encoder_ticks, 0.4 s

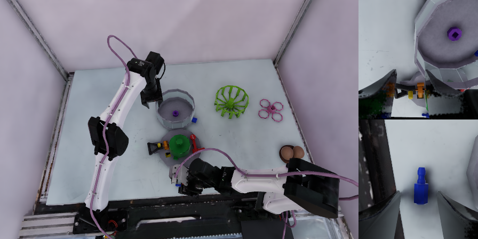R joints 65 80 24 10 -12 -12, 110 -18 21, 11 70 -70, 99 -16 0, 47. L joints -27 142 147 -83 -8 -31, 440 92 134, 26 2 -97, 10 -99 1, 36. Camera -91 5 923, 49 -2 -87, -7 -100 -1
2785,2956,2326,2156,1907,1911,47,1742,3659,3720,1101,1952,1691,36

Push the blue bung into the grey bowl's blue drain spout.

2785,2960,2324,2165,1915,1920,44,1742,3654,3717,1103,1953,1692,35
